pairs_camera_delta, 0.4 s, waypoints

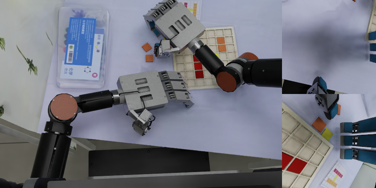R 55 -187 978, -7 15 99, 11 98 -14, 18, tips -100 -69 134, -90 -98 127, -65 -115 124, -40 -130 120. L 34 68 891, -14 40 91, 66 -64 39, 141, tips -105 37 147, -155 202 129, -125 219 128, -93 232 128. Camera 907, 0 -28 -96

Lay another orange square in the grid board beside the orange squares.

R: position x=+4 y=+4 z=+13 rotation rx=-0.1 ry=-0.2 rz=+0.3 grip=+2 thumb thumb_x=+0 thumb_y=+0 thumb_z=+0 index index_x=+0 index_y=+0 index_z=+0 middle middle_x=+0 middle_y=+0 middle_z=+0 ring ring_x=+0 ring_y=+1 ring_z=+0 | L: position x=+0 y=+0 z=+0 grip=+1 thumb thumb_x=+0 thumb_y=+0 thumb_z=+0 middle middle_x=+0 middle_y=+0 middle_z=+0 ring ring_x=+0 ring_y=+0 ring_z=+0
